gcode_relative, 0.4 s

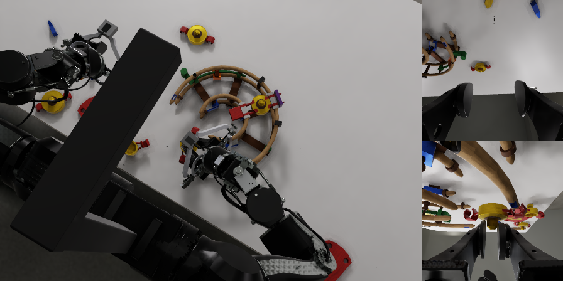R 205 56 87, 16 75 -64, -98 17 -4, 16. L 263 272 200, 57 -4 -82, 6 100 0, 63. Camera 38 -107 1193, 18 11 -98, 53 -85 0

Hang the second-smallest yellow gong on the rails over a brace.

T1 G91 G1 X1.0 Y-10.8 Z-1.3 A0.5 B0.6 C-0.7 S0.0
T2 G91 G1 X0.0 Y0.0 Z0.0 A0.0 B0.0 C0.0 S63.9
